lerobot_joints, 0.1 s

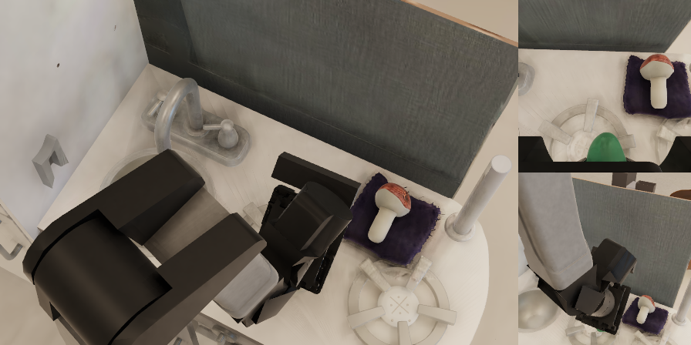R joints -18 101 23 26 -14 -16, 288 -66 61, 63 4 -77, 5 -100 0, 39. Camera -4 -167 971, 37 20 -91, 47 -88 0
{"j1.pos": -18.3, "j2.pos": 101.5, "j3.pos": 23.0, "j4.pos": 26.1, "j5.pos": -13.7, "j6.pos": -16.4, "grip.pos": 52}

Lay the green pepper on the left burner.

{"j1.pos": -14.6, "j2.pos": 102.3, "j3.pos": 20.8, "j4.pos": 32.9, "j5.pos": -10.0, "j6.pos": -11.9, "grip.pos": 38}
